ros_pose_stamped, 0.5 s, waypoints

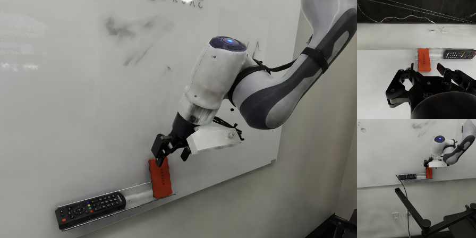R 574 234 320, 47 -7 -88, 19 98 2, 79. Camera 172 644 574, 66 -71 -23, -72 -69 5
pose: {position: {x: 0.5735, y: 0.2341, z: 0.3196}, orientation: {x: 0.094, y: 0.966, z: -0.012, w: 0.242}}
gripper: {position: 0.0792}

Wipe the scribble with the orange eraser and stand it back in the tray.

pose: {position: {x: 0.6081, y: 0.2340, z: 0.2521}, orientation: {x: 0.099, y: 0.965, z: -0.008, w: 0.245}}
gripper: {position: 0.0796}
